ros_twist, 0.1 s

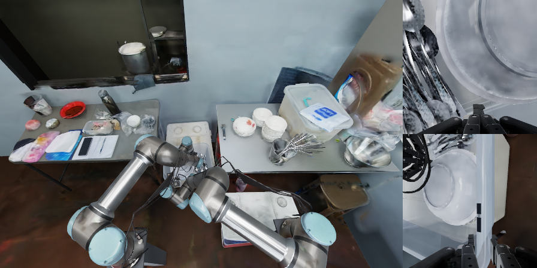R 464 262 -279, 58 5 -81, -81 -7 -59, 23. L 714 105 -361, 16 -4 -99, 27 96 1, 0. Camera -97 50 971, 62 -3 -78, -7 -100 -1

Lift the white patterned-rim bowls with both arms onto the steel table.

right_twist: {linear: {x: 0.000, y: 0.000, z: 0.000}, angular: {x: 0.00, y: 0.00, z: 0.00}}
right_gripper: {position: 0.000}
left_twist: {linear: {x: -0.008, y: 0.022, z: -0.007}, angular: {x: 0.03, y: 0.14, z: -0.10}}
left_gripper: {position: 0.000}
